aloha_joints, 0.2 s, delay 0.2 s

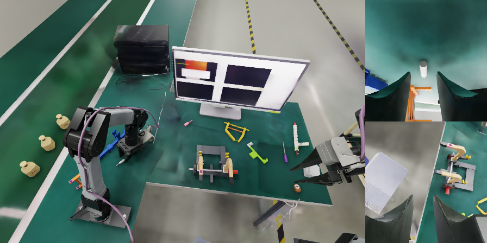R joints 45 73 102 -77 -45 -50, 109 -167 382, -17 83 -53, 94 30 17, 27. L joints -8 110 64 -57 -7 27, 244 420 21, -20 15 -97, -59 -80 -1, 35. Camera -141 80 869, 60 11 -79, 18 -98 0
[-0.145, 1.920, 1.125, -0.997, -0.121, 0.474, 0.41, 0.787, 1.276, 1.777, -1.338, -0.785, -0.870, 0.31]

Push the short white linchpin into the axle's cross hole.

[-0.133, 1.914, 1.086, -0.975, -0.118, 0.488, 0.41, 0.787, 1.276, 1.777, -1.338, -0.785, -0.870, 0.30]
